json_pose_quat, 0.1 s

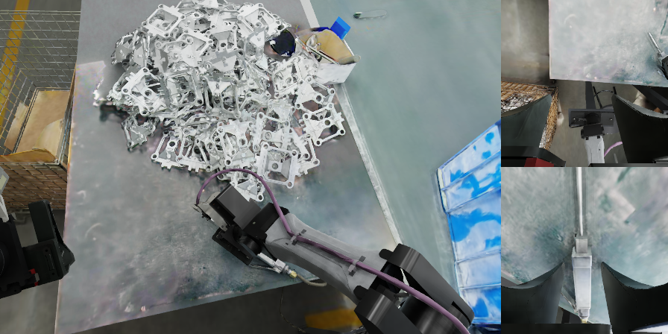R 281 -39 16, 24 21 -95, 66 -75 0, 51. L 270 279 304, 47 1 -88, 2 -100 0, 87. Camera 124 -4 763, 43 -11 -90, -25 -97 0
{"right": {"position": [0.281, -0.039, 0.016], "rotation": [0.057, -0.924, -0.346, -0.152], "gripper": 0.051}, "left": {"position": [0.270, 0.279, 0.304], "rotation": [0.002, -0.970, -0.012, -0.242], "gripper": 0.087}}

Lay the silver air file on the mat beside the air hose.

{"right": {"gripper": 0.046}}
